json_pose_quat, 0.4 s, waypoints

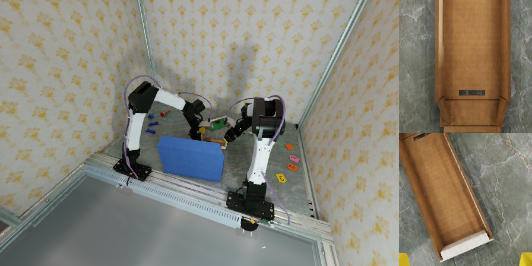R 349 -137 82, 7 56 -83, 96 -27 -10, 68. L 329 23 55, 6 -46 -89, -99 -16 2, 89. Camera -395 -209 710, 73 25 -64, 32 -95 0
{"right": {"position": [0.349, -0.137, 0.082], "rotation": [0.215, -0.770, -0.566, -0.200], "gripper": 0.068}, "left": {"position": [0.329, 0.023, 0.055], "rotation": [0.161, 0.743, -0.627, 0.173], "gripper": 0.089}}

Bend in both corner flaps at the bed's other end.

{"right": {"position": [0.344, -0.132, 0.072], "rotation": [0.263, -0.686, -0.641, -0.222]}, "left": {"position": [0.323, 0.042, 0.070], "rotation": [0.103, 0.745, -0.649, 0.117], "gripper": 0.090}}
